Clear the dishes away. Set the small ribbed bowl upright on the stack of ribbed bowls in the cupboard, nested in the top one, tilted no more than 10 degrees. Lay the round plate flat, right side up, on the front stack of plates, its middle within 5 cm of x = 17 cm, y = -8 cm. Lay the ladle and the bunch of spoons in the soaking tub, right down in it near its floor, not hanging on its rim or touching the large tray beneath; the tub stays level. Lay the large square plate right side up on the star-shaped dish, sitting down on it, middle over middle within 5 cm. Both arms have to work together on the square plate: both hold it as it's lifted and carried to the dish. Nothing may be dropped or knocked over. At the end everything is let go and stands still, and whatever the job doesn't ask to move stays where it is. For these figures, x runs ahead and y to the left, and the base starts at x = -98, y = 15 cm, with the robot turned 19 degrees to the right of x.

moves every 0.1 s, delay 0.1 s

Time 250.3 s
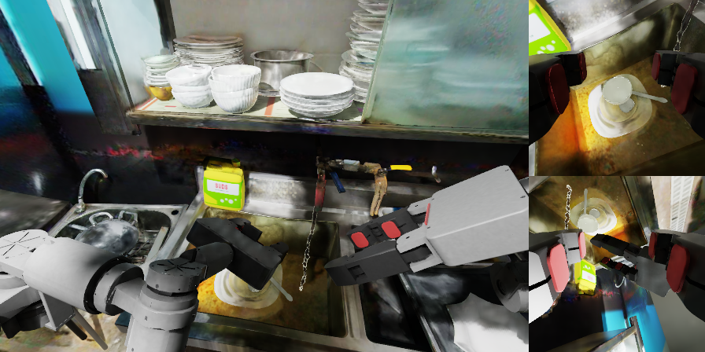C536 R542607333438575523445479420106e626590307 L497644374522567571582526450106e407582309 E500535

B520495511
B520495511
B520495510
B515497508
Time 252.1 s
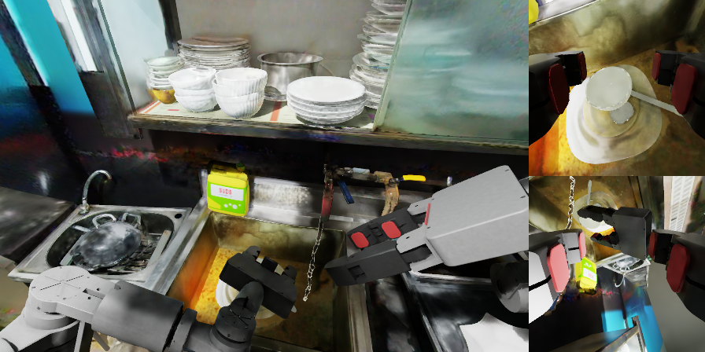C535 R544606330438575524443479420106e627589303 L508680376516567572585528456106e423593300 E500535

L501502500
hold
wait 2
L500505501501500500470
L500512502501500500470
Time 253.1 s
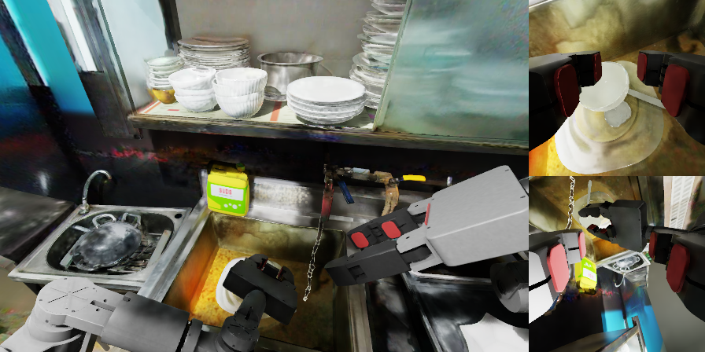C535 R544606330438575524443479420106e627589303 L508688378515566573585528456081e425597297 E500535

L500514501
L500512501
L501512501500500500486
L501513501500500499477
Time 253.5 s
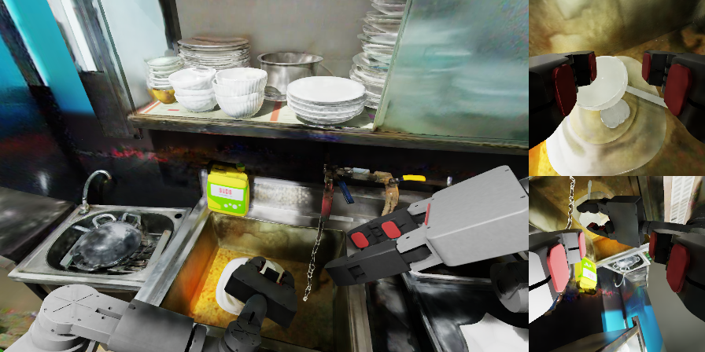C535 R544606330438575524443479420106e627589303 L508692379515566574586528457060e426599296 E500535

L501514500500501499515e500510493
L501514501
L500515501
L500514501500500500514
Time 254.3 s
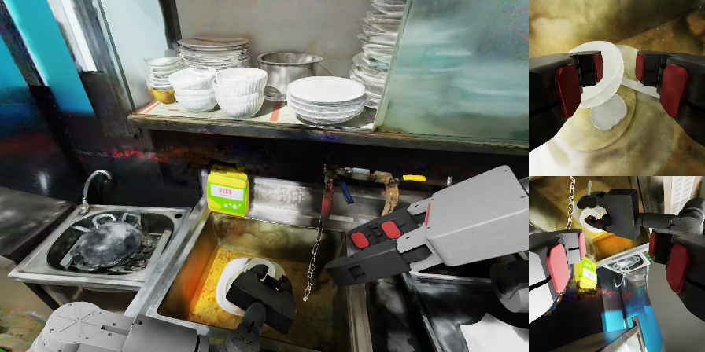C535 R544606330438575524443479420106e627589303 L508703379516566574586528457037e428604291 E500535

L500500500500500500496
hold
hold
L499481499
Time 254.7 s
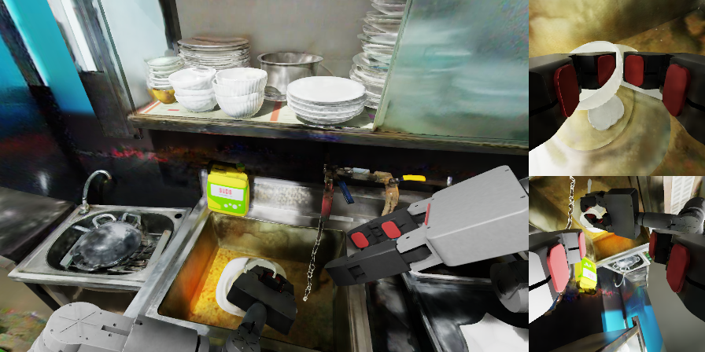C535 R544606330438575524443479420106e627589303 L509703379516566573586527457002e427603293 E500535

L499462499
L495454498501503500499
L492456493502505499499
L488458491502505499499
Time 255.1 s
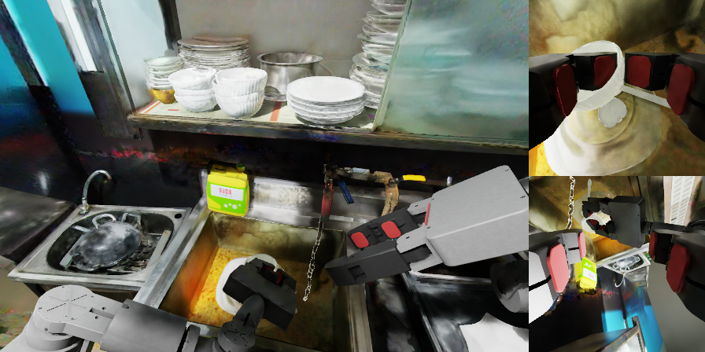C535 R544606330438575524443479420106e627589303 L508687376519566573584527454002e420599298 E500535

L489457489502506499499
L489458489502507499499
L488458490502507499499
L493475495501504499499
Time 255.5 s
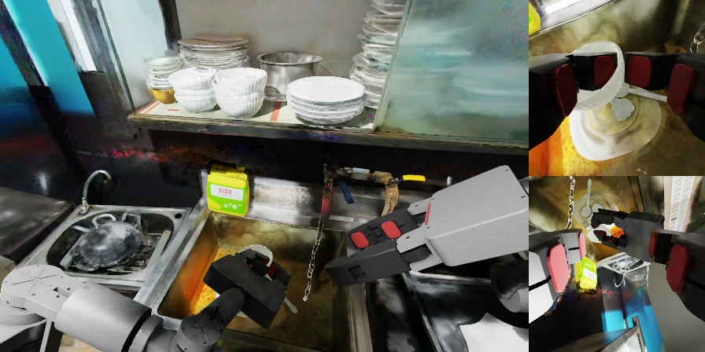C535 R544606330438575524443479420106e627589303 L504670371528564572580526446002e408594303 E500535

L497492500
hold
hold
hold
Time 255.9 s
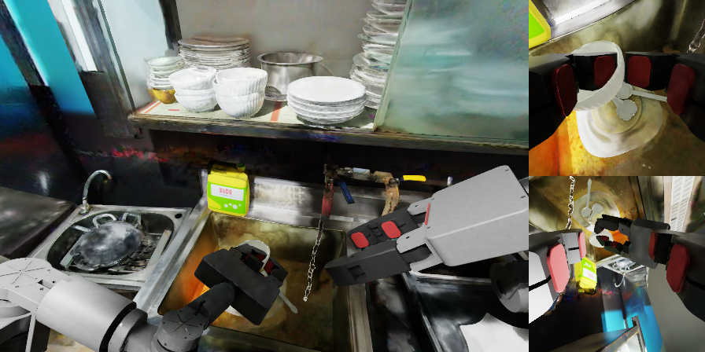C535 R544606330438575524443479420106e627589303 L503668371528563572580526446002e404592304 E500535

hold
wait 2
L497478494499501501499
L495457488498502501499
L494446488499502501499
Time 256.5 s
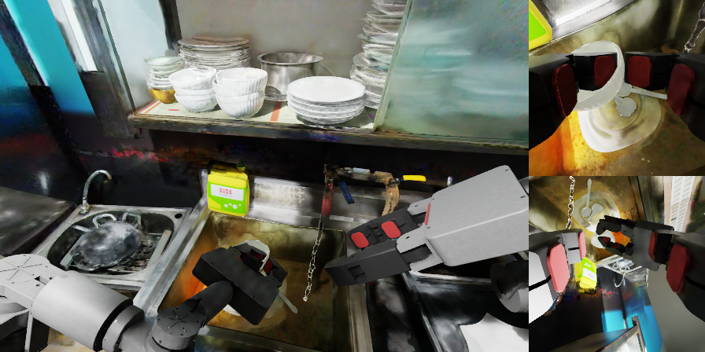C535 R544606330438575524443479420106e627589303 L502662369529564571579526444002e404590305 E500535

L493448486499502501499
L492448486498503501499
L493448486498503501499
L493448486498502501499e503479505
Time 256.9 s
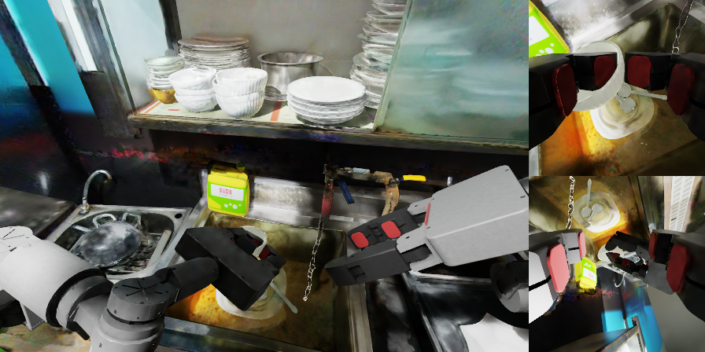C535 R544606330438575524443479420106e627589303 L499637363531567568576526440002e402577310 E500535

L494448486498503501499e506480504
L494449485498503501499
L493448486499503502499
L494447485499503502499
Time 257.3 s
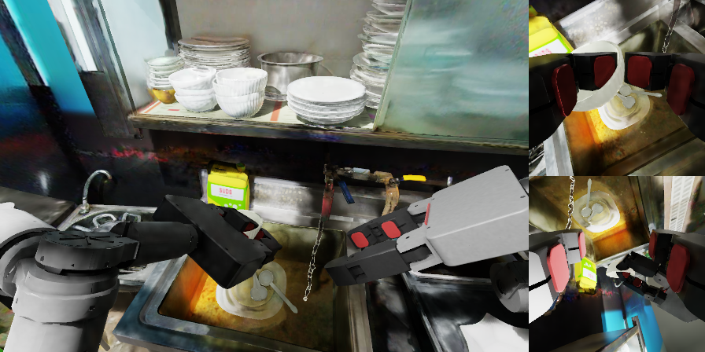C535 R544606330438575524443479420106e627589303 L496616356533569565573526436002e404565311 E500535

L494448485498502501499
L494448486499502500499
L494447488500502500499
L495446491
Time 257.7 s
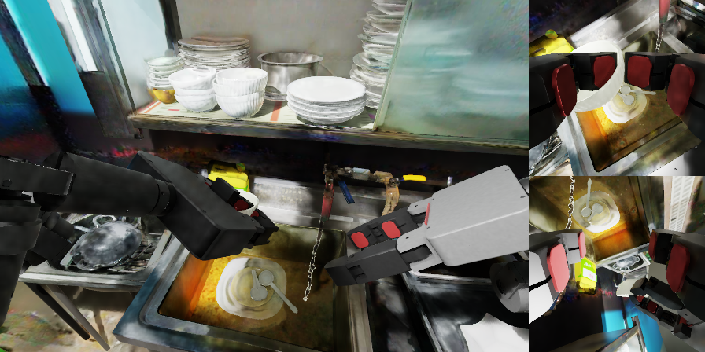C535 R544606330438575524443479420106e627589303 L494594351534570563571525434002e406550311 E500535

L496446492501502500499
L497446495503501499499
L498446497503500499499
L499445499504500498499
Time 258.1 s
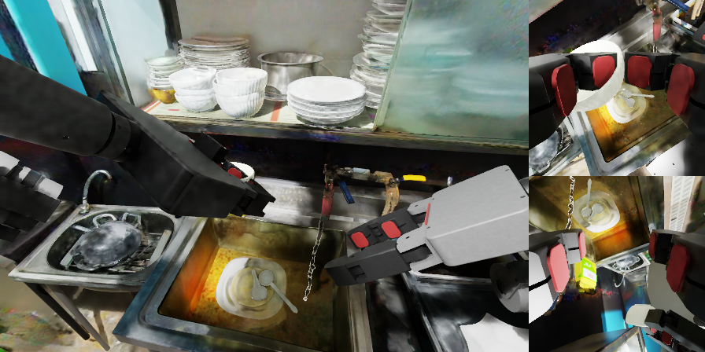C535 R544606330438575524443479420106e627589303 L493572349535568564570526434002e406535308 E500535

L499445501505499497499e493462485
L499446504505499497499e491463483
L500445505505499497499
L501446509505499497499
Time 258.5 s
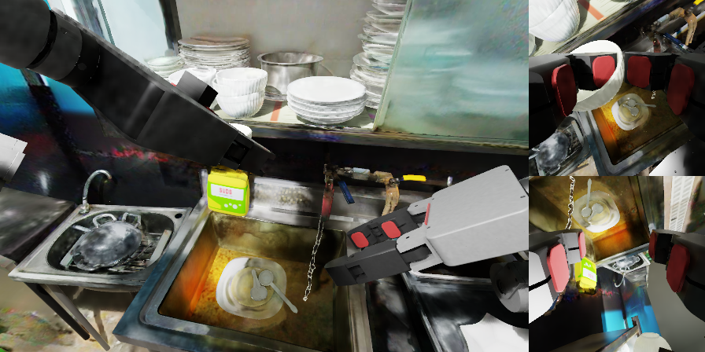C535 R544606330438575524443479420106e627589303 L492552350537563569572528436002e405522303 E500535

L501447513506499497499
L502450521506499497499
L503452527506500497499e495483488
L504455531506500497499e495487490
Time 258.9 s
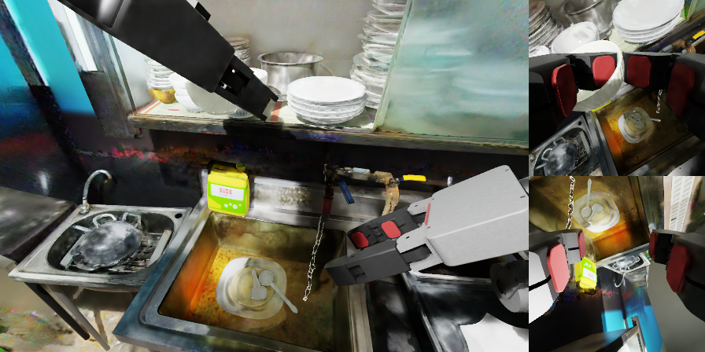C535 R544606330438575524443479420106e627589303 L494528359539555574573530439002e404513298 E500535

L504457533505500497499
L504476526503500498499
L503494517
L504502513
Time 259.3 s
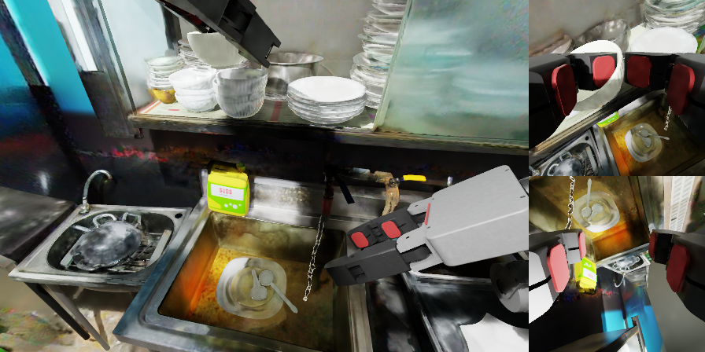C535 R544606330438575524443479420106e627589303 L495518369541550577575531441002e404511296 E500535

L504503513499501501499
L503502514
L503502514e499498498
L504502514e499498498
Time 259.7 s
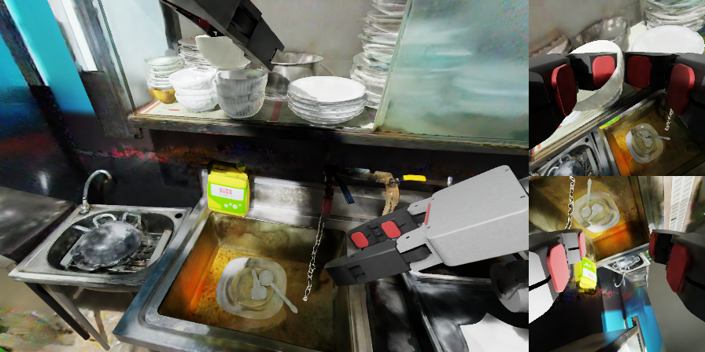C535 R544606330438575524443479420106e627589303 L496519376541551576574531440002e405512296 E500535

L503501510
L503501510499500500499
L503502512
L503502513
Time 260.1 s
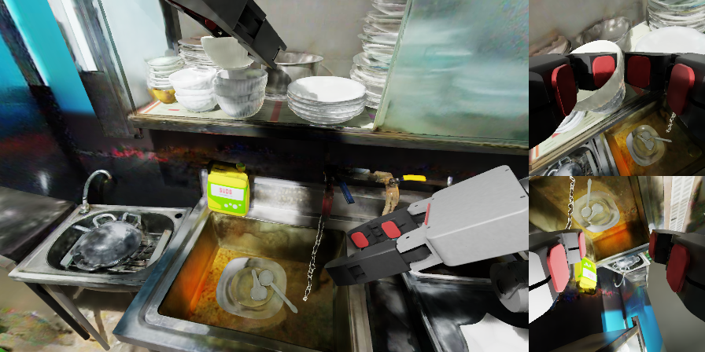C535 R544606330438575524443479420106e627589303 L497520380541552575574530440002e405512296 E500535

L503502514499501501499
L503502514
L504502512
L504502511
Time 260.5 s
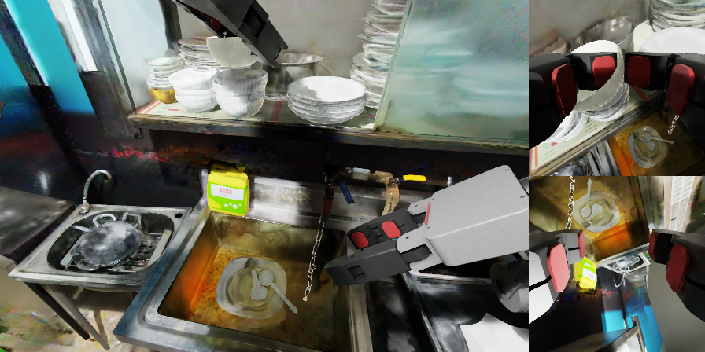C535 R544606330438575524443479420106e627589303 L498521385541553575573530439002e407512296 E500535

L503501510e500496497
L501504506498500500499e500495496
L500506501497500500499
L501508499497500500499
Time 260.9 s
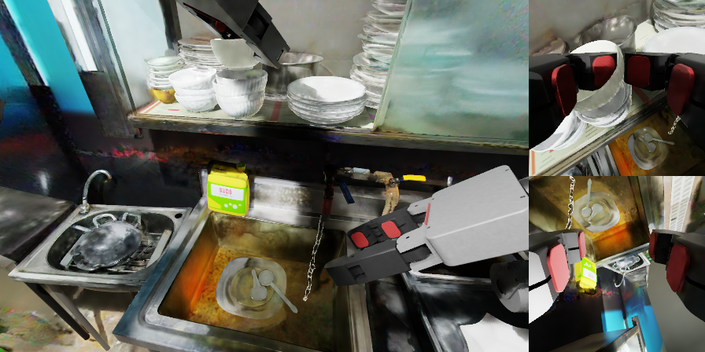C535 R544606330438575524443479420106e627589303 L499522388541554574573529438002e408511296 E500535

L501507499497500500499
L500507499497500500499
L500506499498500500499
L500505499498500500499
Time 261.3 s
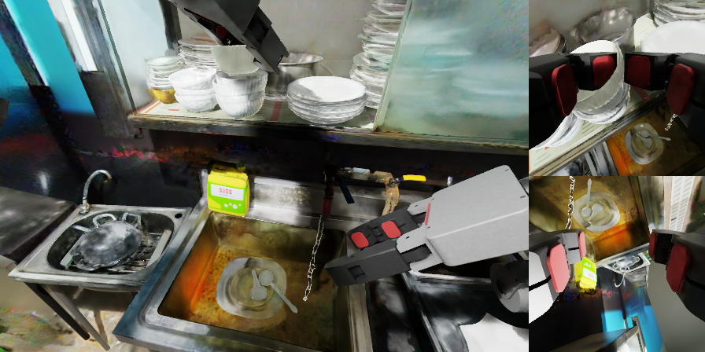C535 R544606330438575524443479420106e627589303 L499525388540557572573527437002e409511295 E500535

L501505499498500500499e500494495
L501505499498500501499e499494495
L500503500
L500503500499500500499
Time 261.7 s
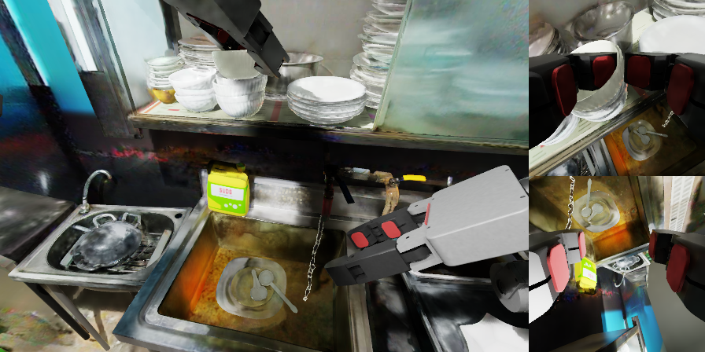C535 R544606330438575524443479420106e627589303 L500527388540559570573525436002e410510294 E500535

L500503499
L500503499498500500499
L501503500
L501502500
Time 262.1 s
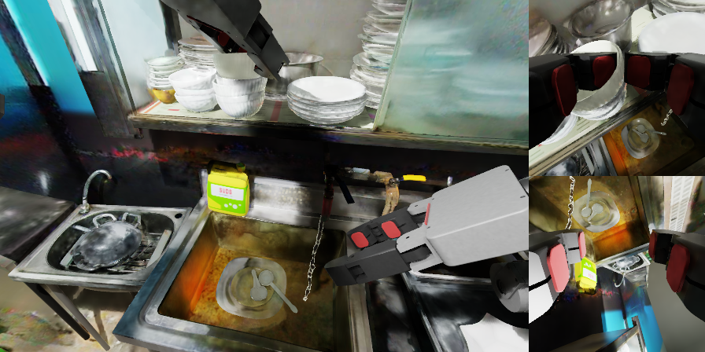C535 R544606330438575524443479420106e627589303 L499529388540561569573524436002e410510294 E500535

L500502499499501500499
L500503500
L500503500498500500499e499495496
L500503499e500494495
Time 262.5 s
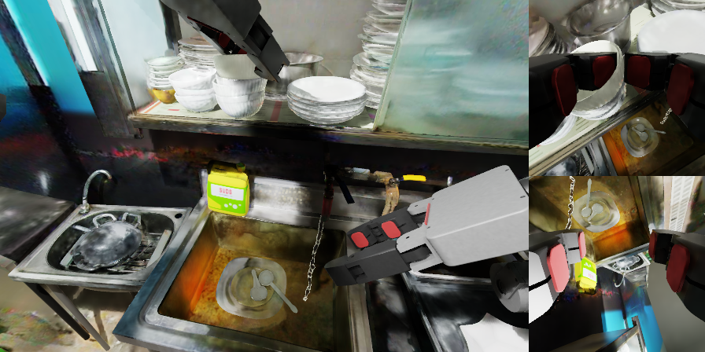C535 R544606330438575524443479420106e627589303 L499530388540562568573524435002e411510294 E500535

L501501499
L501503499
L501502500499500500499
hold
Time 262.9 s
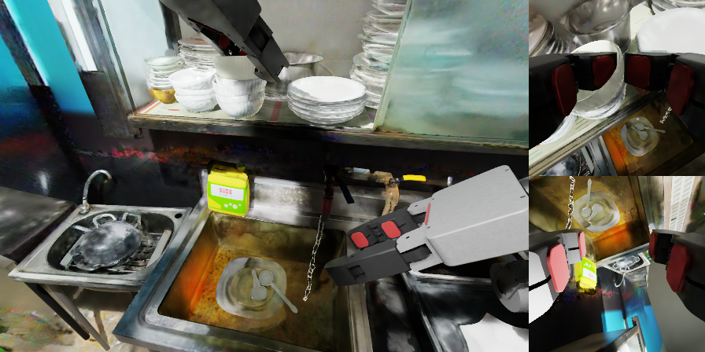C535 R544606330438575524443479420106e627589303 L500530387540562567572523435002e410509293 E500535

hold
hold
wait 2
L500499499500500500529
L500498500500500500529
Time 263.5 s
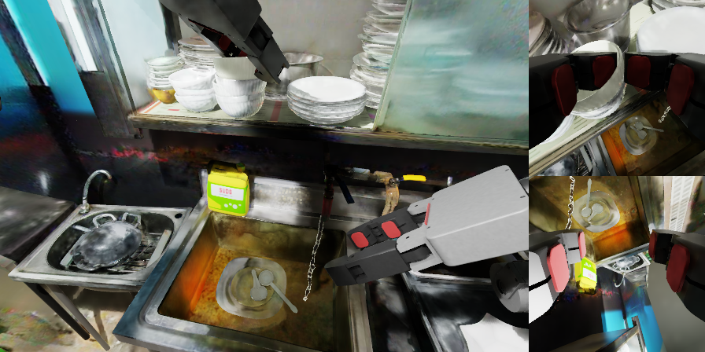C535 R544606330438575524443479420106e627589303 L500531387540563567573523435003e411509293 E500535

L500492500501500499537
L500488500503500498506
L499473498509500495511
L498459498513500492519
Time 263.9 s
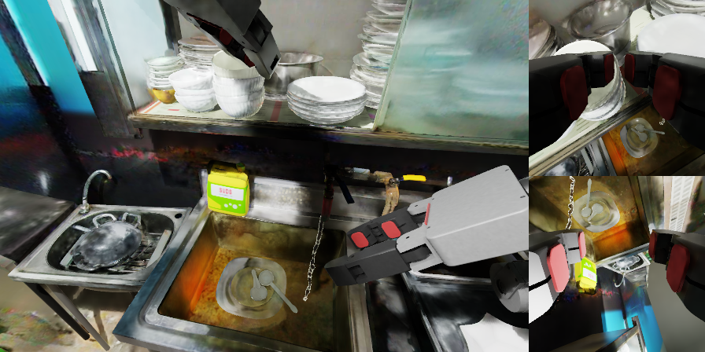C535 R544606330438575524443479420106e627589303 L500524387542557570573525436050e406509293 E500535

L492464492512500492506
L489476484510500494514
L487480482509499495506
L488480482508499495509
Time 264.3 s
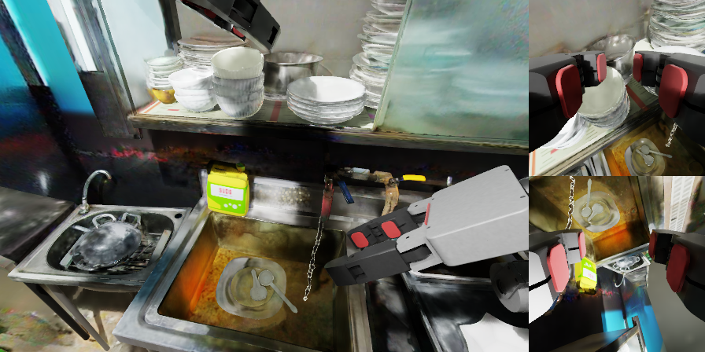C535 R544606330438575524443479420106e627589303 L497512381547541578576527440059e392511295 E500535

L481475472512500493540
L475472462516500490540
L483482477510500494522
L494495495503500498507e490500496
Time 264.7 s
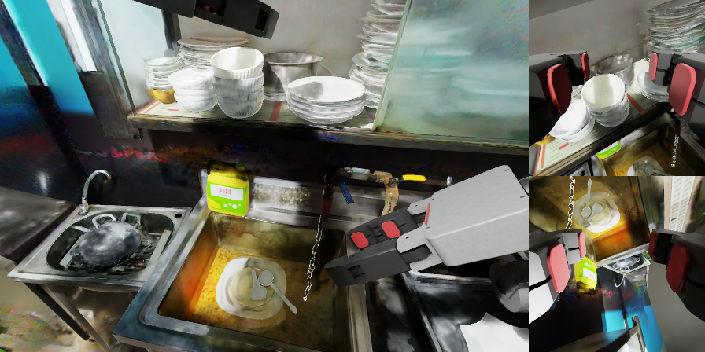C535 R544606330438575524444479420106e627589303 L489502370550522584579528445106e380514294 E500535

hold
hold
hold
hold
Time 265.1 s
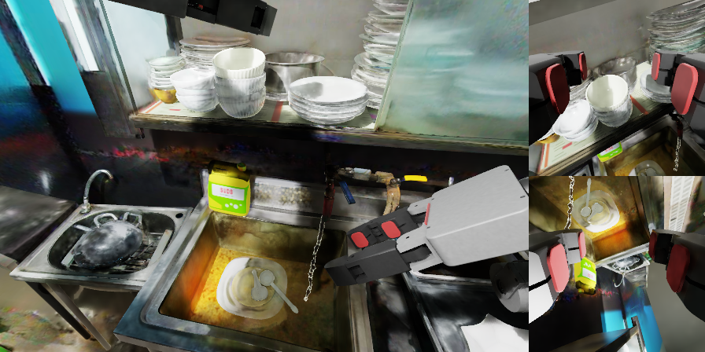C535 R544606330438575524443479420106e627589303 L489503370550521584579529445106e379515294 E500535

hold
L503501505498499499500
L506503510496498498500
L508504511496498498500
L508504511496498498500
L508504511496498498500
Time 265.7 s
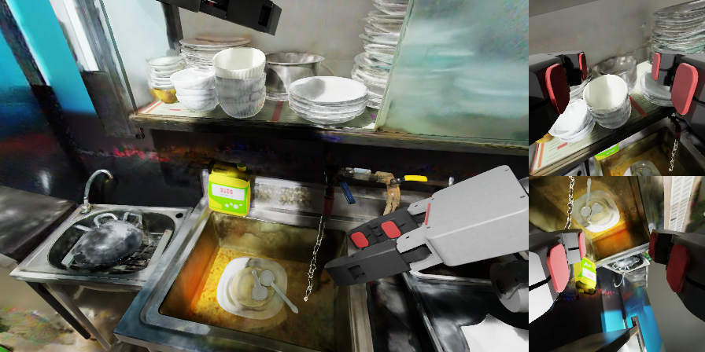C535 R544606330438575524443479420106e627589303 L491504375548525584581523447106e382514294 E500535

L508504511497498498500
L506503508498499498500
L506503508497499498500
L507503511496498498500
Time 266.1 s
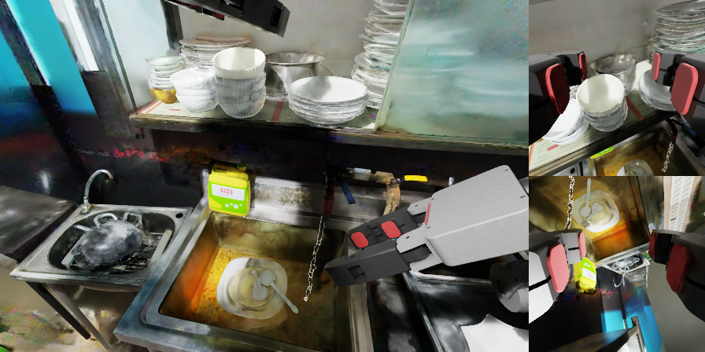C535 R544606330438575524443479420106e627589303 L494505378547527584583519447106e386513295 E500535

L509504511496498498500
L509504511496498497500
L508504511496498497500
L508504511496499498500
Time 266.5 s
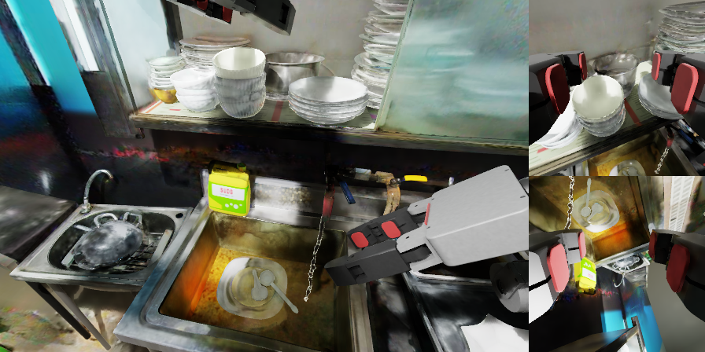C535 R544606330438575524443479420106e627589303 L497507384546530584585512449106e391512296 E500535

L506503508497499498500
L506503508498499498500
L507504511497499498500
L507504512497498498500
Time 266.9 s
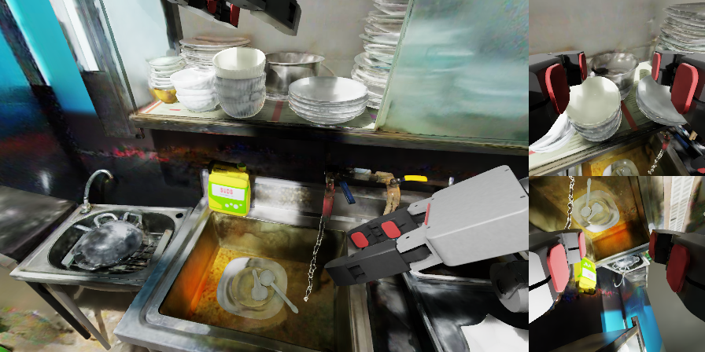C535 R544606330438575524443479420106e627589303 L500508387545532583586508450106e394512296 E500535

L507505511497498498500
L508505511497498498500
L508504511496499498500
L506503508497499499500
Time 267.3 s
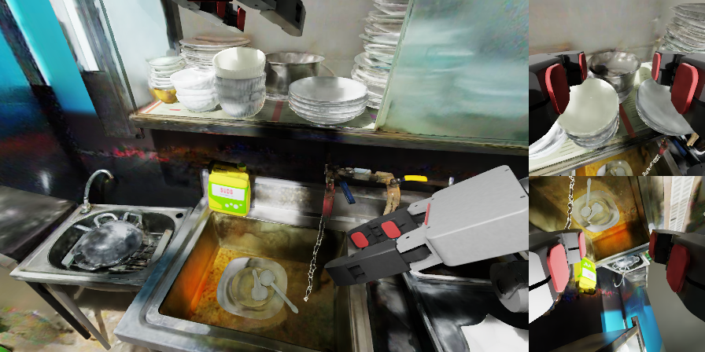C535 R544606330438575524443479420106e627589303 L503510392544535583588502452106e400512296 E500535

L504505509
L505507510
L504507511499500499500
L504507510
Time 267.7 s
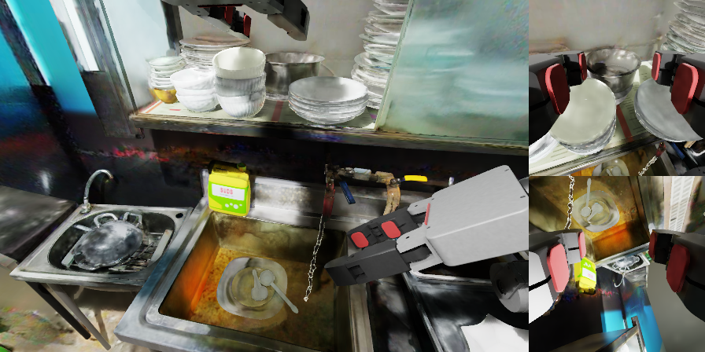C535 R544606330438575524443479420106e627589303 L505512395544537582588501453106e402513297 E500535

L503506509
L503505508
L503504508
L503504507499499500500
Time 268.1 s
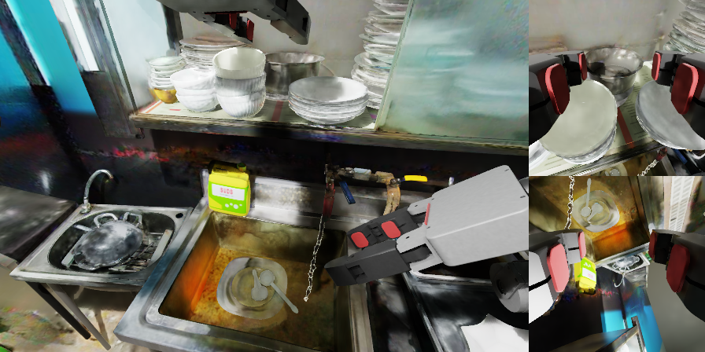C535 R544606330438575524443479420106e627589303 L506515399544537582588500453106e404514298 E500535

L502504505
L501504502
L500505500
L500506500
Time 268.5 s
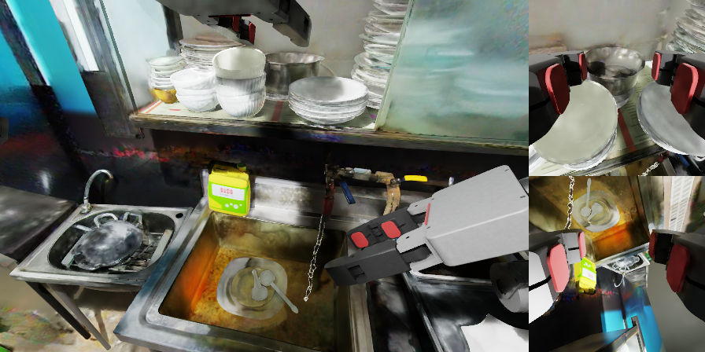C535 R544606330438575524443479420106e627589303 L507517400543538582588500453106e405515298 E500535

L500505500
L500504500
L500504500
L500505501
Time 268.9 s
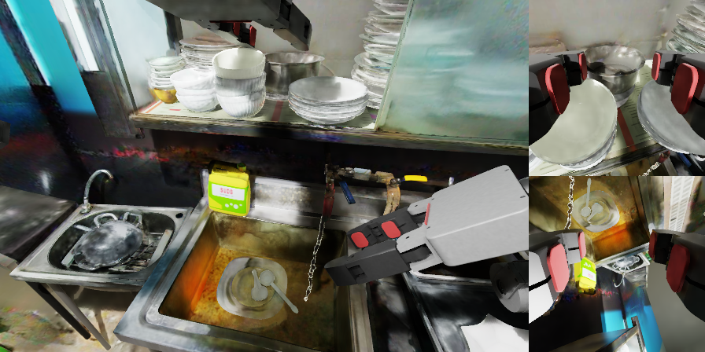C535 R544606330438575524443479420106e627589303 L507518401543537582588501453106e404516299 E500535

L500504501
L499503500
L499502500
L500503500
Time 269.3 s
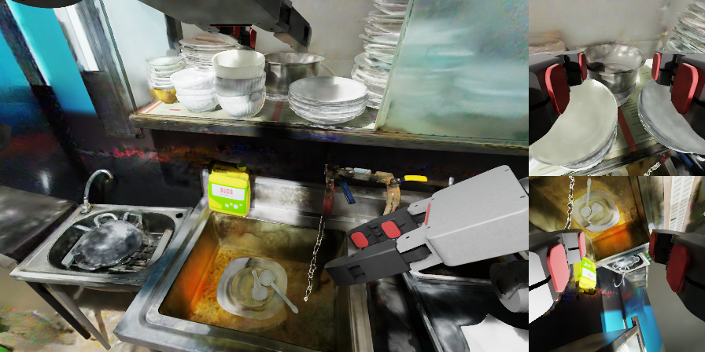C535 R544606330438575524443479420106e627589303 L507519401543537582588501453106e404517300 E500535

L500504500
L500504500
L499503500
L500503500
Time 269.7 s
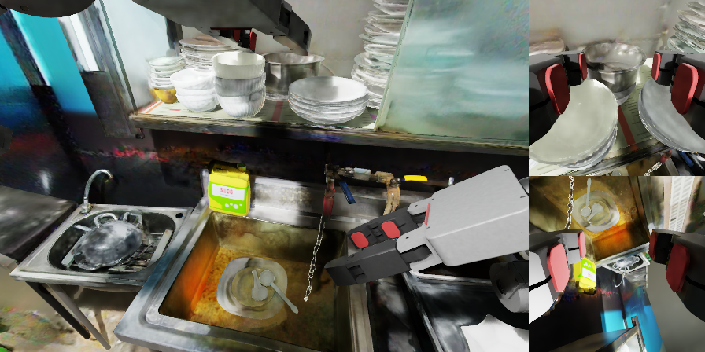C535 R544606330438575524443479420106e627589303 L507520401543537582588501453106e403517300 E500535

L500504500
L500504500
L500503500
L499502501
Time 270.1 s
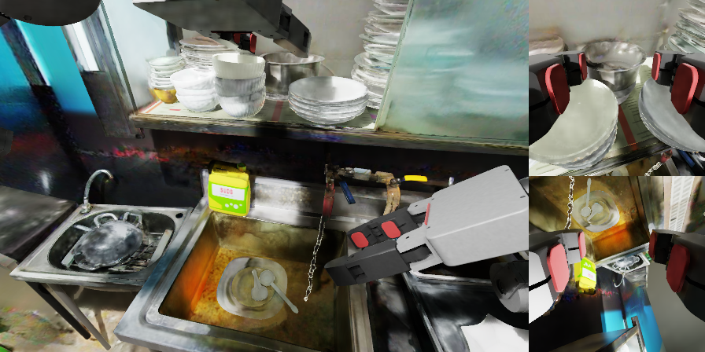C535 R544606330438575524443479420106e627589303 L507521401543537582588501453106e403518300 E500535

hold
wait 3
L498495498
L496489496
L491490495
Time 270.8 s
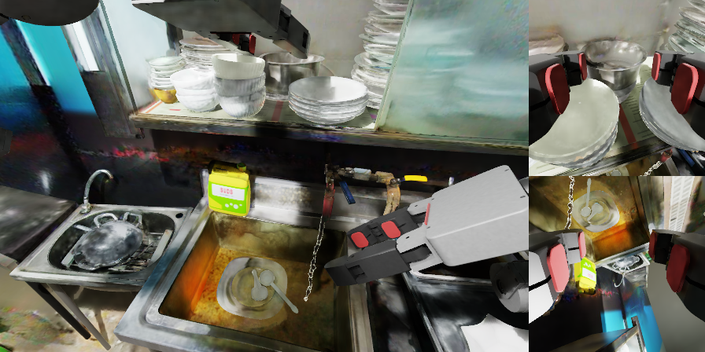C535 R544606330438575524443479420106e627589303 L506521400543537582589500454106e402517300 E500535

L488494495
L486497495
L487497495
L488497496
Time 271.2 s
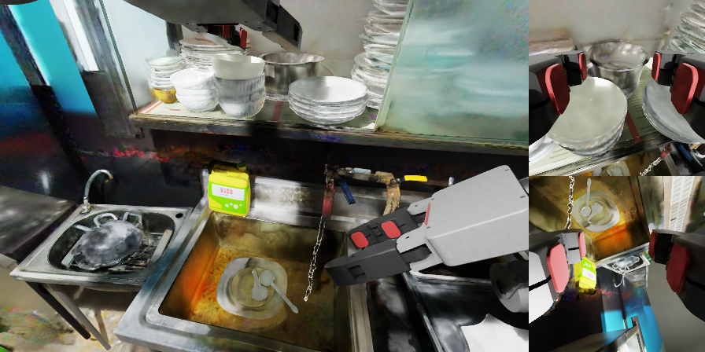C535 R544606330438575524443479420106e627589303 L502518398543537582589500454106e399517299 E500535

L488498496
L487500495
L486501495
L486501495
